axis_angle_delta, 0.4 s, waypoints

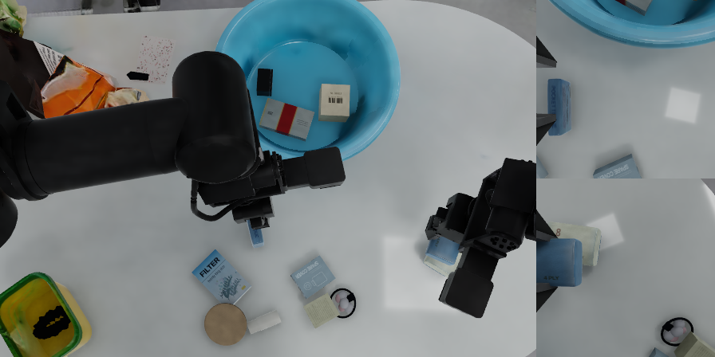R 308 -254 110, 1 0 -100, 37 93 0, 37. L 348 44 110, 10 -8 -99, -97 -23 -8, 44. Camera 156 17 848, 30 2 -95, 5 -100 0

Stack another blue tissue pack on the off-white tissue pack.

right position: -0.6 -2.9 0.2; rotation: 0.04 -0.02 -1.00 7.8; gripper: 3.1
left position: -15.7 -1.6 -3.8; rotation: 0.31 0.43 0.85 13.1; gripper: 4.0
